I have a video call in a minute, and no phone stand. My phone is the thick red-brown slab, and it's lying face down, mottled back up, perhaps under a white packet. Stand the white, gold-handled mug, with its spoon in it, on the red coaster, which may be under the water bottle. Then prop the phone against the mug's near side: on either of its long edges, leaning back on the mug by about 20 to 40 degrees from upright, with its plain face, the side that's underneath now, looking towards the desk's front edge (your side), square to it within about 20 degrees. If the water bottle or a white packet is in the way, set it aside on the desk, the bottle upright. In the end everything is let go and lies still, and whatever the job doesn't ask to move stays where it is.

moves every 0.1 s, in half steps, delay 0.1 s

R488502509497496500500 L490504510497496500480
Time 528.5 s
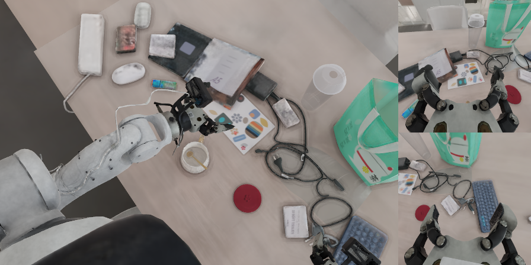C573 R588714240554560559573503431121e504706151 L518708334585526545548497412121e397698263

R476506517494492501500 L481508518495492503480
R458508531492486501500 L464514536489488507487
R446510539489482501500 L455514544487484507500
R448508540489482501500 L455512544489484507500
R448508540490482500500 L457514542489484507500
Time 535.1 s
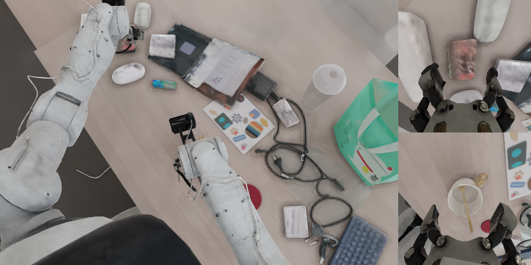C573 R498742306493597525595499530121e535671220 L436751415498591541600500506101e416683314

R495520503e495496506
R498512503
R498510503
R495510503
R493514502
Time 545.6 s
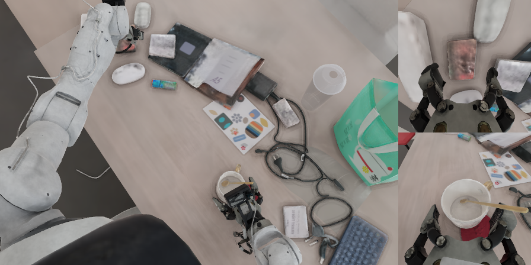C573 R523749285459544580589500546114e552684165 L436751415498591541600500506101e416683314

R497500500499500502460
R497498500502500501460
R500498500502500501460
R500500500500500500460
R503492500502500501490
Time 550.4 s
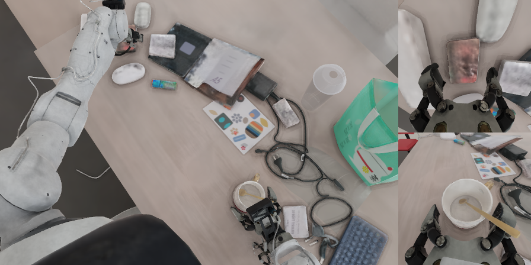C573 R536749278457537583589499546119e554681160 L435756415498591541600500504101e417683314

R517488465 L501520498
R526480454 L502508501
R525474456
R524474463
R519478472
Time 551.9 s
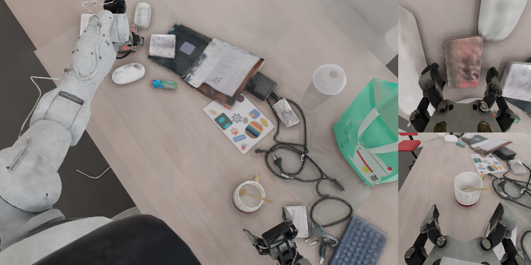C573 R543740262457537583589500546120e556672146 L435759415498591541600500504101e418683314

R504496501
hold
hold
hold
hold
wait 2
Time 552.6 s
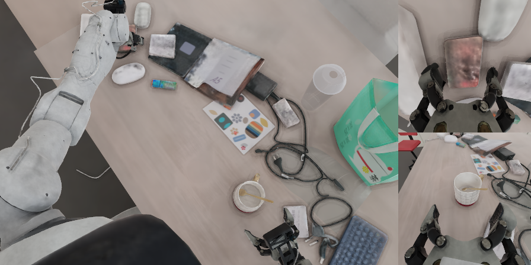C573 R544739262457537583589499546120e557672145 L435759415498591541600500504101e418683314

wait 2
L500500500500502500460
L500500500500502500460
L498500499500500500460
L500502497500500500460
L500502497500500500460
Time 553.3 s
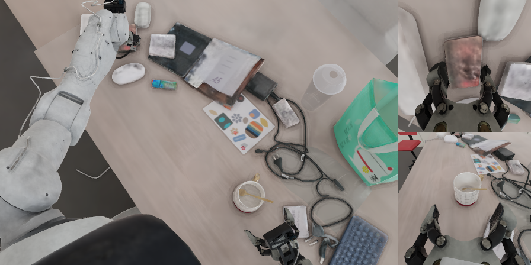C573 R544739262458537583589499546120e557672145 L435759415499591541600500504075e418683314

L500502497500500500460
L500492497
L498482499
L500460503
L499444507
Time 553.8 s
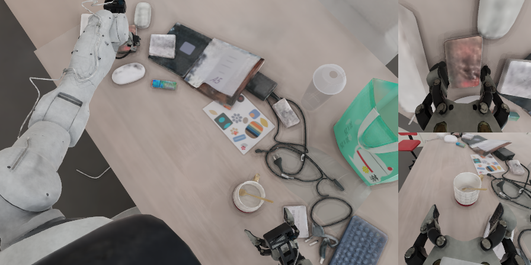C573 R544739262458537583589499546120e557672145 L435757414499592540600500504075e417683314

L498448509
L498462506
L498482503
L499490504
L498494503
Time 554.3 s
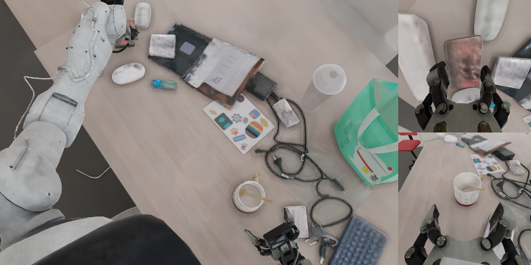C573 R544739262458537583589499546120e557672145 L436749414499591540600500503075e414683313

L498494503
L498496503
L499494504
L500496503
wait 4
R500500500500500500460 L507496491498504499490
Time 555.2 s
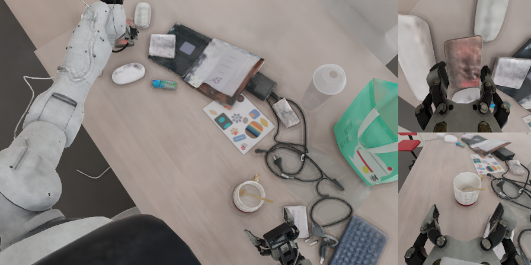C573 R544739262458537583589499546120e557672145 L435749414499591541600500504075e414683313

R500500500500500500460 L515492481498508496490
R500500500500500500460 L528488461497516490490
R500500500500500500466 L538486446496522489490
R500500500500500500478 L530490455496518492490
R501494498501498498490 L530488455497518490490
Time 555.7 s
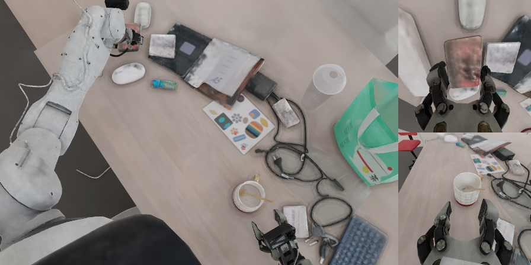C573 R544739262458537583589499546061e557672145 L442746407509592538599494492075e409686309

R502490497502496494500 L536484447496520489490
R505488497501496493500 L539484444494522488490
R507476495501494488500 L540484445494522488490e465502480
R508466493504490482500 L540484442495522486490e461498482
R509462492504488482500 L534484443497522490490
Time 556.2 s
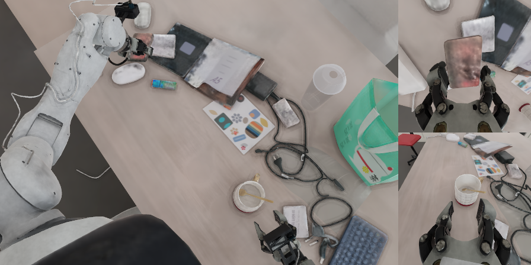C573 R544735261456539581586493550056e557669144 L452741394526591531595481475075e404689303

R512460491505488481500 L536486442496522489490
R513456490504486478500 L540482442494524488490
R513454490504486478500 L539484444496522489490e468490492
R513454493504488478500 L539482444497522488490e461484495
R512454491504486478500 L536486442496524489490
